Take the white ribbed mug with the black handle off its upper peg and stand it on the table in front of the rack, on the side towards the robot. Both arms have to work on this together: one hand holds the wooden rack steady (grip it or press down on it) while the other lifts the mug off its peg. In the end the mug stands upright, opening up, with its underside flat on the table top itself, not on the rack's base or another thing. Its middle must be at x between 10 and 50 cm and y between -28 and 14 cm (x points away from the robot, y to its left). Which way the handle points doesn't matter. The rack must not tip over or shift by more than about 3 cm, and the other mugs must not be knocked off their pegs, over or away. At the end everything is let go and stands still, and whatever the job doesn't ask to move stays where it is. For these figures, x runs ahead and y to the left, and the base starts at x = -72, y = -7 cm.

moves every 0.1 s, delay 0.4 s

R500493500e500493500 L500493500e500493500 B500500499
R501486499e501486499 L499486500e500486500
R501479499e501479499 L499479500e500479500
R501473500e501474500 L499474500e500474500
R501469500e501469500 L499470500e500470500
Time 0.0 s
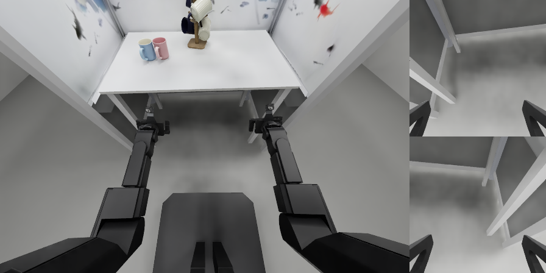C560 R573630351509552585599486499099e579608233 L437632349491553584599512503099e432608231

R501466500e501466500 L499466500e500466500
R500462500e500462500 L499462500e500462500
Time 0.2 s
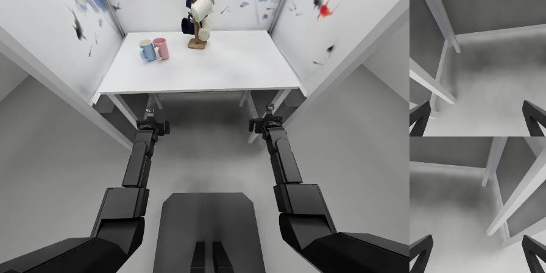C560 R573630351509552585599486499099e579608233 L437632349491553584599512503099e432608231

R500459501e500458499 L500458501e500458500
R500458501e500454499 L499458501e500454500
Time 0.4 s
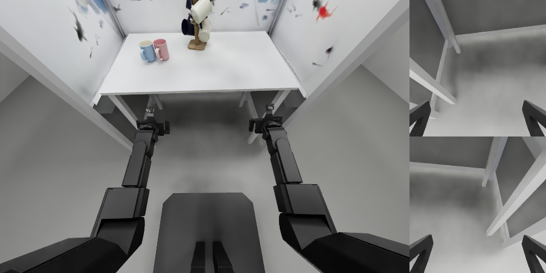C560 R573630351509552585599486499099e579608233 L437632349491553584599512503099e432608231

R500459500e499450499 L499458501e501450500
R499459501e497447499 L500458501e502446500
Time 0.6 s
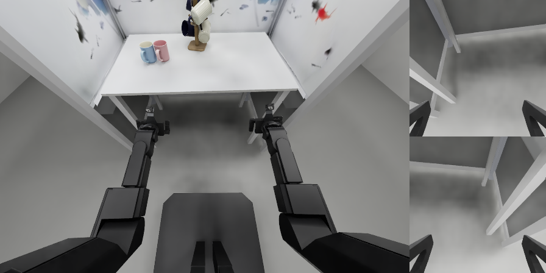C560 R573630351509553584599486499099e579608233 L437631348491553584599512503099e432608231

R499459501e496443499 L501457502e503443500
R499459501e495439499 L500457502e504439499
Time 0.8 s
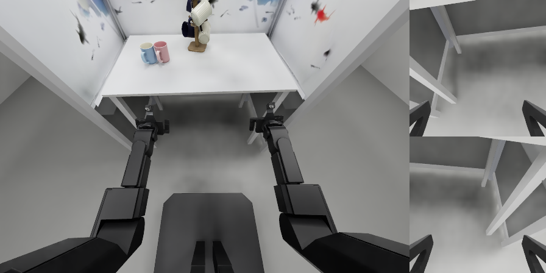C560 R573628351509553584599486498099e579607233 L437629348490553584599512504099e432608231

R499457502e494436499 L499457502e505435499
R499464502e493439499 L500463503e507439499
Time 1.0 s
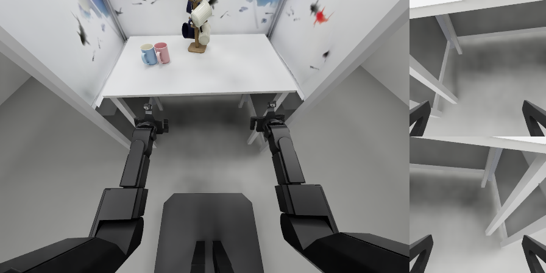C560 R573626351509553584599486498099e580607233 L437628348490553584599512504099e431608231

R499470503e492442499 L500469503e508442499
R499469503e492438499 L499468503e508438499
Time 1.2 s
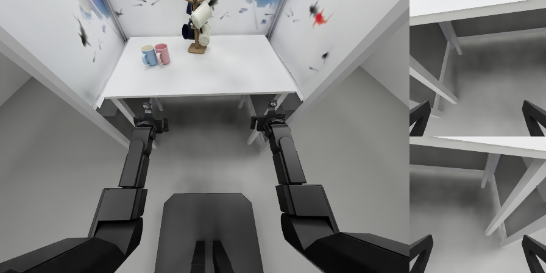C560 R573624350509553584599486498099e580607233 L437626348490554584599512504099e431607231

R500472502e492442499 L500472502e508441499
R499468502e492438498 L500467503e508437499
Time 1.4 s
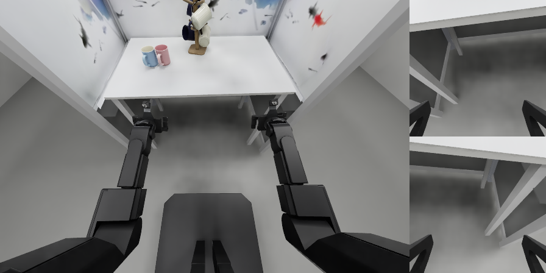C560 R574623350509553584599486498099e581607233 L437624348490554584599512504099e430607231

R500471502e492440498 L500471502e508440499
R500467502e492436498 L500466503e508436499
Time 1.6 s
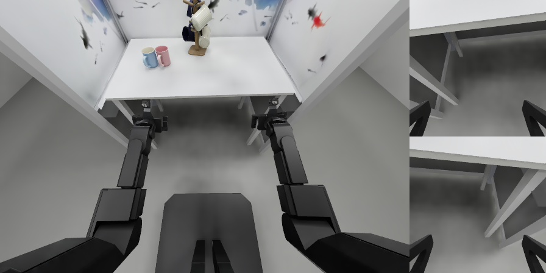C560 R573622350509553585599486498099e581607233 L437624348490553584599513504099e430607231

R500470502e492439499 L500470502e508439499
R500473503e491443498 L500472503e508442499
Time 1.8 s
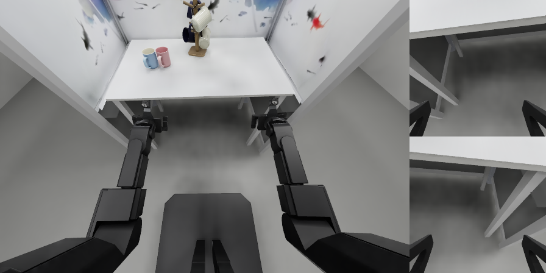C560 R573622350509553585599486498099e581607233 L437624348490553584599513504099e430607231

R499475502e491445498 L500475503e508444499
R500478502e491448498 L500478502e508447499
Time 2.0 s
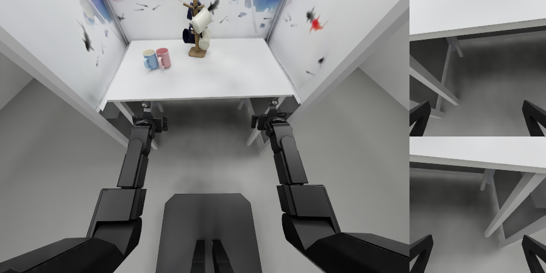C560 R573622350509553584599486498099e581607233 L437624348490553584599513504099e430607231

R501480501e492450499 L499481501e508450499
R501482501e493453499 L499484501e508453499
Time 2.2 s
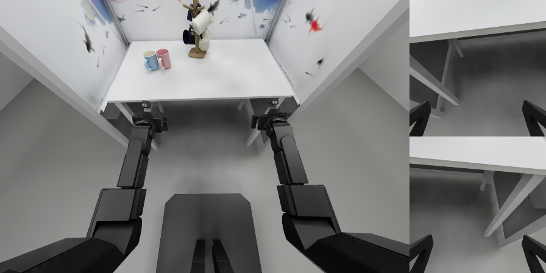C560 R573623350509553584599486498099e581607233 L437624348490553584599513504099e430607231

R500482501e493456499 L500484501e508456499
R500482501e493459499 L500484500e507459499
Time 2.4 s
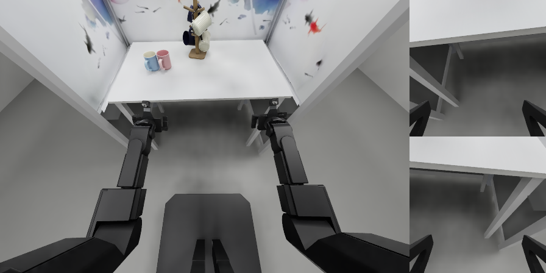C560 R573622351509552585599486498099e581607233 L437623348490552585599513504099e430607231

R500482500e493462499 L500484500e506462499
R500483500e493465499 L499483500e506465499
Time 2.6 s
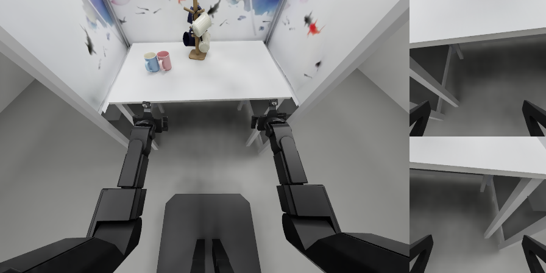C560 R574624351509552585599486499099e581607233 L437625348491552585599513503099e430607231

R500484500e494468499 L500484500e505467499
R501485499e496470499 L500484500e504470499
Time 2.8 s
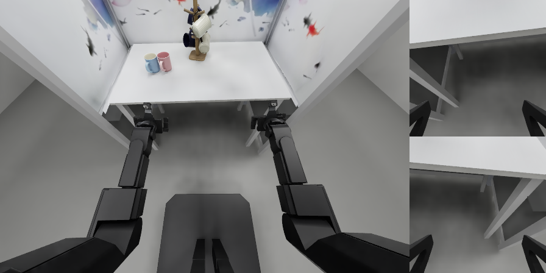C560 R574625351509552585599486499099e581607233 L437626348491552585599513503099e431607231

R501484499e497473499 L500484500e503473500
R500484499e497476499 L500484500e502476499
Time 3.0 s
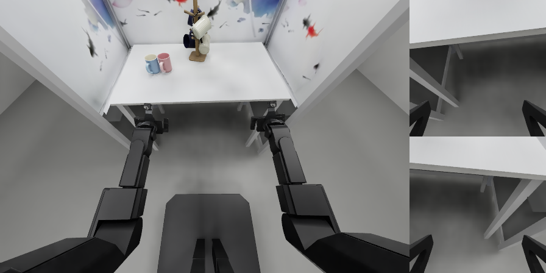C560 R574626351509552585599486499099e580607233 L437628348491553585599513503099e431607231

R499485499e498479499 L500484500e501478500
R499484500e499481500 L500484500e501481500
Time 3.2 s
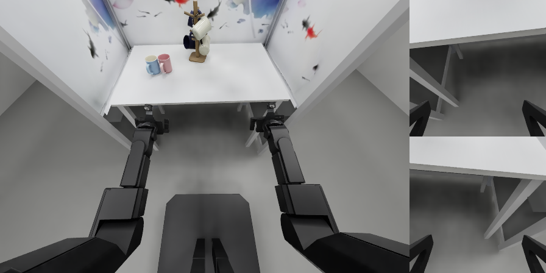C560 R574628351509552585599486499099e580607233 L437629349491553585599512503099e432608231

R500487500e500484499 L500486500e501484500
R500490500e500487499 L500489500e501487500
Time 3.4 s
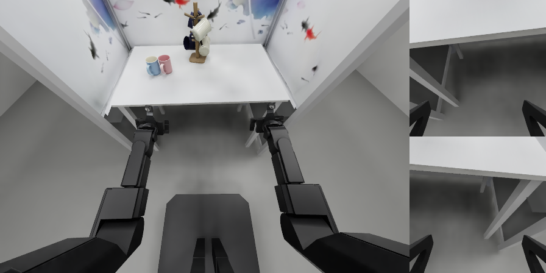C560 R574629351509552585599486499099e580607233 L437631349491553584599512503099e432608231

R500493499e500490499 L500492500e501490500
R500496499 L500495500
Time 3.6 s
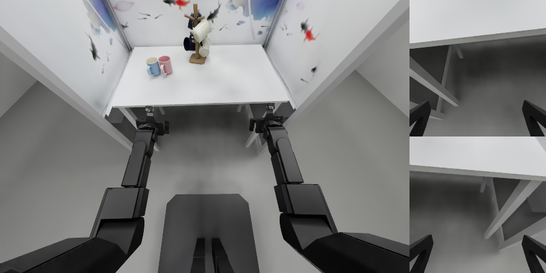C560 R574630351509552585599486499099e579607233 L437631348491553584599512503099e432608231

R500497500 L501497500
L501498500
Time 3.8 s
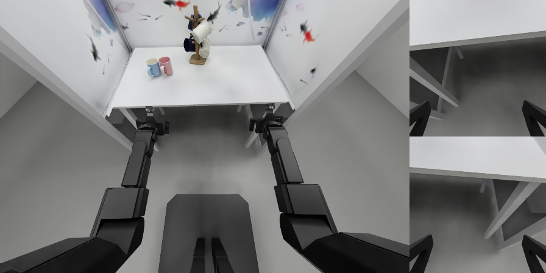C560 R574630351509552585599486499099e579607233 L437631348490553584599512503099e432608231

L501498500
L500498500
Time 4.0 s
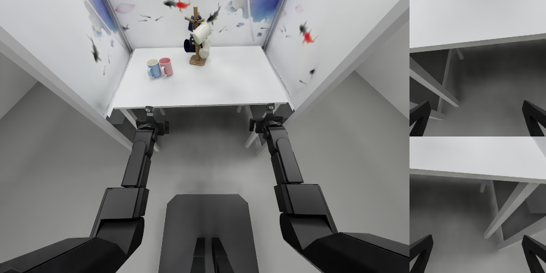C560 R574630351509553584599486499099e579607233 L437631349490553584599512503099e432608231

L501498500
hold
